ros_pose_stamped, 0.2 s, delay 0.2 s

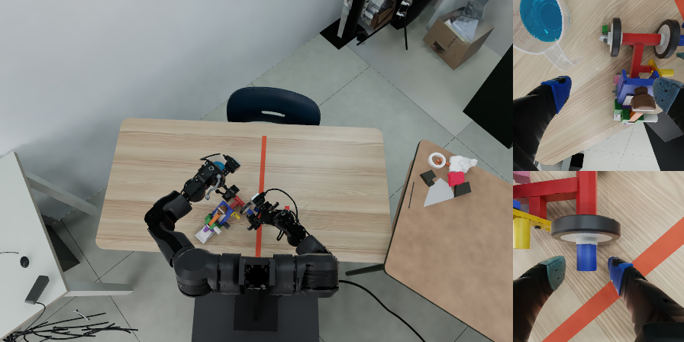R 252 27 37, 30 60 -74, 69 -67 -27, 40. L 327 136 165, 11 -7 -99, -69 -72 -3, 78. Camera -41 -6 1324, 35 1 -94, 2 -100 -1
right_pose: {position: {x: 0.2523, y: 0.0269, z: 0.0368}, orientation: {x: -0.877, y: -0.317, z: -0.259, w: 0.250}}
right_gripper: {position: 0.0397}
left_pose: {position: {x: 0.3272, y: 0.1362, z: 0.1648}, orientation: {x: 0.926, y: -0.372, z: 0.063, w: 0.011}}
left_gripper: {position: 0.0785}

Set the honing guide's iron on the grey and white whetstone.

right_pose: {position: {x: 0.2554, y: 0.0308, z: 0.0332}, orientation: {x: -0.874, y: -0.324, z: -0.261, w: 0.250}}
right_gripper: {position: 0.0404}
left_pose: {position: {x: 0.3271, y: 0.1362, z: 0.1646}, orientation: {x: 0.926, y: -0.371, z: 0.063, w: 0.011}}
left_gripper: {position: 0.0789}
